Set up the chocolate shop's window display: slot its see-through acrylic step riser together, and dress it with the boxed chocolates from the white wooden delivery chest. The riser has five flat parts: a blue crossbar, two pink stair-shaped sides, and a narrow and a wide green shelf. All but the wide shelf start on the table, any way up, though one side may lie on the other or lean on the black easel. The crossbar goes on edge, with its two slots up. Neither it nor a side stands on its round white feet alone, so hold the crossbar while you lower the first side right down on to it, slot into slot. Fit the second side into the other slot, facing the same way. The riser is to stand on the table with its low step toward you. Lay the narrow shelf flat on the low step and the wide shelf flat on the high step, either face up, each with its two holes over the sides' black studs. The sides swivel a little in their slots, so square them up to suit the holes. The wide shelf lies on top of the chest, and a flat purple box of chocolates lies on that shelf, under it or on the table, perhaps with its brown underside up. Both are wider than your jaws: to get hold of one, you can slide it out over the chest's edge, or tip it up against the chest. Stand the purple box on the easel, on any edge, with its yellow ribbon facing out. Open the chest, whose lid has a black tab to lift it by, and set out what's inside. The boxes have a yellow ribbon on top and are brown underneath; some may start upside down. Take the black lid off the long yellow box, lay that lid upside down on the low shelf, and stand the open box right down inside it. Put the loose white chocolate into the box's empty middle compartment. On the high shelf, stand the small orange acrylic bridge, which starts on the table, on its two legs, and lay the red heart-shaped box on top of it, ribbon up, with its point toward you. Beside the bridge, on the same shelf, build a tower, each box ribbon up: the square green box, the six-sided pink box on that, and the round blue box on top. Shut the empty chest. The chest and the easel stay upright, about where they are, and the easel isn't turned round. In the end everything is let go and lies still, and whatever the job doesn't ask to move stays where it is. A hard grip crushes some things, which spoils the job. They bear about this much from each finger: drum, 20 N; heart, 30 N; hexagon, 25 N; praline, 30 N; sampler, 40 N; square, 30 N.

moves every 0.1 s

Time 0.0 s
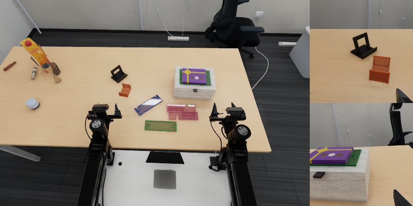C559 R583685359496501600600508504087 L432694365496511599600502504088

R496502501496499505500 L507499499500503505492
R493504502492499509500 L514499498500506510492
R490505502488499514500 L519499498500509515485
R489505502487499516500 L520498497501509518489
R488506502486500516500 L522497496502510519484
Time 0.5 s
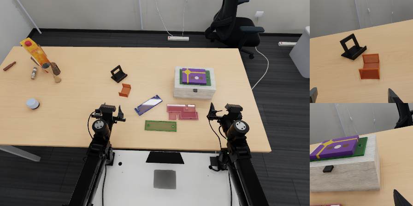C559 R578687360492515598597525504087 L440694365508511599598520490069

R487506503485500516500 L521496496502510519489
R487506503484501516495 L521496496502510519484
R488507503484502516495 L521496496502510520489
R487507502484503516495 L522496497502510520484
R487507502484504516500 L522496497502510519488
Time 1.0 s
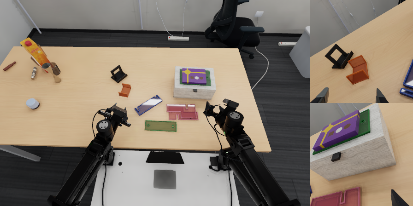C559 R572691361487538592588548493082 L451694362523514596584548474044

R486507502484505515500 L522493497503510519483
R486507502483506514500 L521492498503509518489
R486507502483506513500 L522492498503509518492
R487507502483507512500 L522493498503510518500
R486508502482508511495 L522492498503510518500
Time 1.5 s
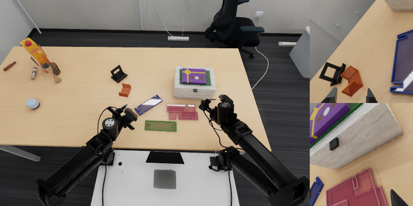C559 R565695363484558580575560472080 L462693361535520591560571462028

R485508502482508511495 L522493498503510518500
R485508502482509510500 L520493499503509516500
R485508501482510509500 L517494499503508514500
R484508501481511507500 L510494500503505508500
R485509501481512506500 L503494501502502503500
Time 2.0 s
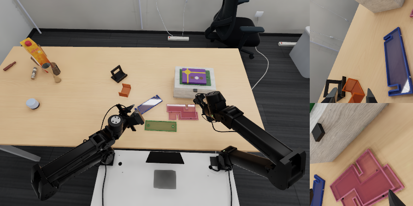C559 R557699364485577561561557444077 L469692359541526587538582457028

R485510501481513504500 L501495501
R485510500482513503500 L501495501
R485510500482514501494 L501497501
R486509500482515499494 L501496500
R486510499483516497500 L500497500
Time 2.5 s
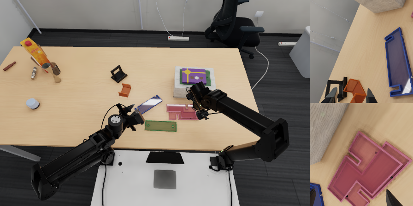C559 R548703366492591540545539420071 L470691360541526587538582458028

R486510498484516496500 L500498500
R486510499485516494500
R486509499485517492500
R487509499486517490500
R487510497487517488500
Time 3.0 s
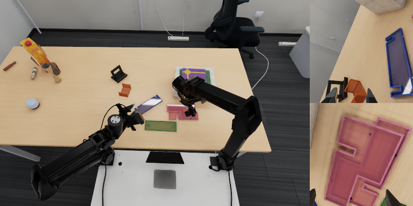C559 R538708368508598518526515405071 L470691360542526587538582458028

R488509497490517486500
R489508497491516485500
R496504496494511489500
R499502496496509490500
R497501498497508489500
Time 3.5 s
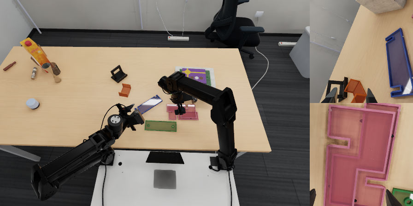C559 R532711370525597505509503400071 L470691360542526587538582458028

R496503498497507489500
R499502496497506490500
R503499496498504493500
R503498496499504493500
R500499497499504492500
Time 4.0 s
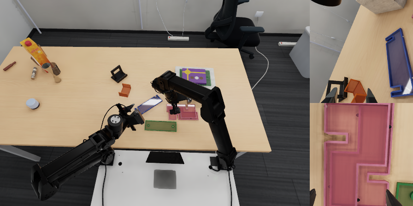C559 R528713370534594501501501400071 L470691360542526587538583458028

R499500497498504491500
R500500496498504491500
R504498496498502493500
R506497496499501495500
R506496497499500497500
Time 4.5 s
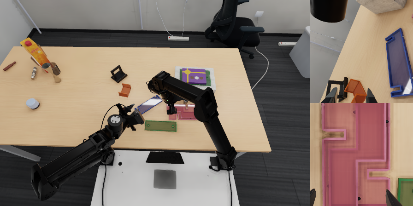C559 R527714370540592499497500400071 L470691360542526587538583458028

R506496497
R505497497499500497500
R505497497499500497500
R504497498
R502498499
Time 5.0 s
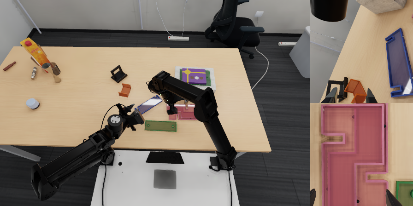C559 R528714370542591498497499400071 L470691360542526587538583458028

hold
hold
hold
hold
R495506507
R489511513
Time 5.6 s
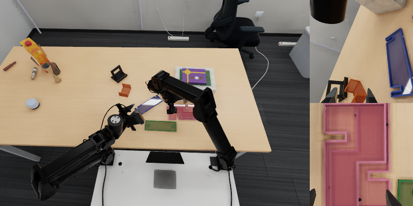C559 R526715371542591498496500400071 L470691360542526587538583458028

R493510510
R498511507499499500500
R499511508
R498514510
R498509507
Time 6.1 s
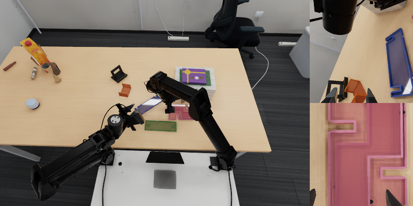C559 R525720375543590497497498400071 L470691360542526587538583458028

R500507504
R502507502
R503508502
R502506503
R502504503
